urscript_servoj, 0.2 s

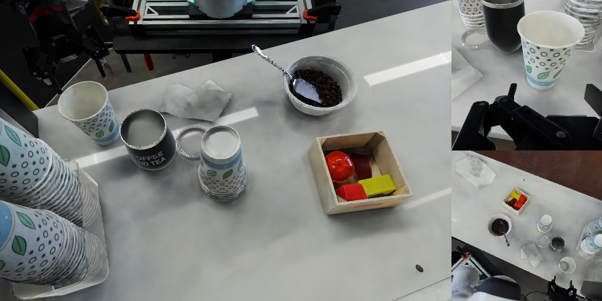R joints -47 16 -14 -144 82 116 23, 361 -275 73, 76 40 -52, 47 -88 0, 83. Camera 745 21 532, -46 -1 -89, 0 100 -2
servoj([-0.8159, 0.2873, -0.2520, -2.5076, 1.4292, 2.0295, 0.3995])
rq_move(1)

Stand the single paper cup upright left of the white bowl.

servoj([-0.8123, 0.3024, -0.2350, -2.4951, 1.4625, 2.0179, 0.3999])
rq_move(0)
